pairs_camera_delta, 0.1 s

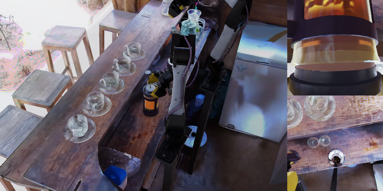R 165 -425 1319, -38 47 79, 52 -60 61, 94. L 41 -37 1325, -78 53 34, 16 69 -71, 85. Camera 1080, 0 -71 -71

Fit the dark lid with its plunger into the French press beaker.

R: position x=+0 y=+0 z=+0 | L: position x=+2 y=-1 z=+0 rotation rx=-0.4 ry=-5.3 rz=+5.3 grip=-12
